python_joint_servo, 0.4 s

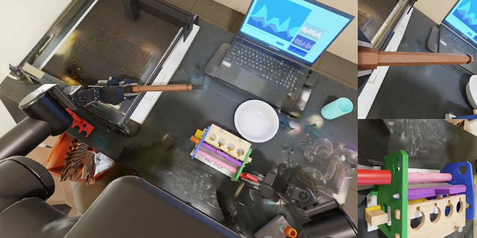R joints -12 -60 53 -95 -14 -2 45, 303 -197 57, 0 69 -73, 100 1 1, 18. L joints 36 42 11 -118 -10 11 -34, 370 326 150, 66 -38 -65, -74 -47 -48, 31. Camera 166 16 899, 24 13 -96, 49 -87 0
right.servo_j([-0.218, -1.054, 0.926, -1.656, -0.240, -0.033, 0.792])
right.gripper.move(0.018)
left.servo_j([0.621, 0.740, 0.195, -2.068, -0.181, 0.190, -0.598])
left.gripper.move(0.031)

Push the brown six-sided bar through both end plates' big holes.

right.gripper.move(0.000)
left.servo_j([0.771, 0.750, 0.225, -2.141, -0.425, -0.095, -0.752])
left.gripper.move(0.000)
